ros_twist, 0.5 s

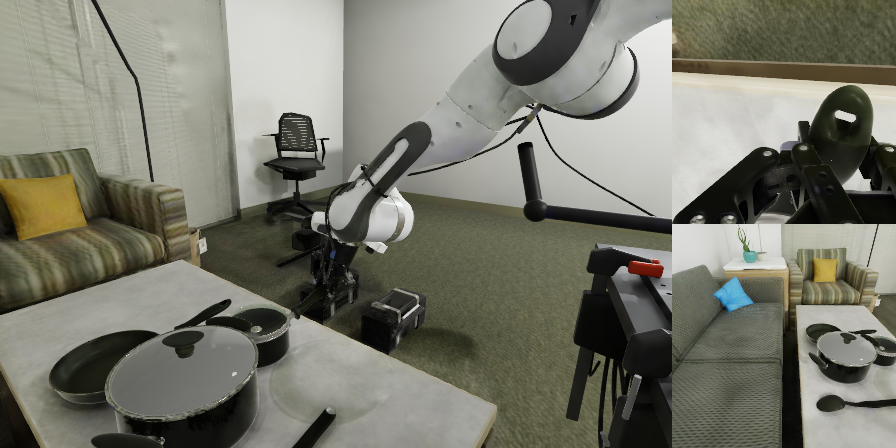R 715 -241 84, 37 4 -93, -90 28 -34, 32. Camera 291 480 516, 45 -85 -29, -88 -47 0

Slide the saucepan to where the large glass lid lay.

twist: {linear: {x: -0.098, y: -0.063, z: 0.006}, angular: {x: 0.00, y: 0.00, z: 0.00}}
gripper: {position: 0.000}
